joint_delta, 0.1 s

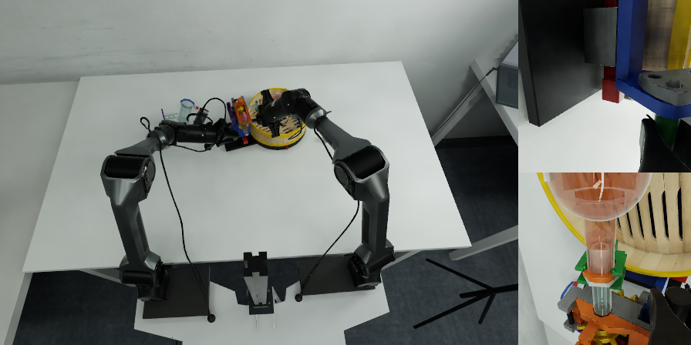R joints 24 117 -99 16 44 90, 462 -35 138, 40 40 -83, -85 -18 -50, 17. L joints -7 121 -77 -80 55 32, 435 59 89, 22 -84 -50, 11 -49 87, 13. Camera -144 -4 924, 46 -1 -89, -6 -100 -1

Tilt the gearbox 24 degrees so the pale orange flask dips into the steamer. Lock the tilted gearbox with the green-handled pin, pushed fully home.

R506501489479510520485 L500500500500500500487
